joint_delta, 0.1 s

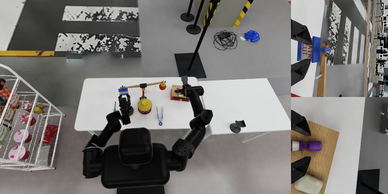R joints -62 -44 57 -53 -64 54 5, 665 -422 130, 56 5 -83, 9 -100 0, 46. L joints -14 19 -33 -130 55 46 75, 532 97 306, 94 12 -32, 12 -99 -2, 30. Camera -103 -36 1395, 49 -3 -87, -5 -100 1

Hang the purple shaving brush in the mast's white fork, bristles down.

R494520509535515485517499 L500500500500500500500502
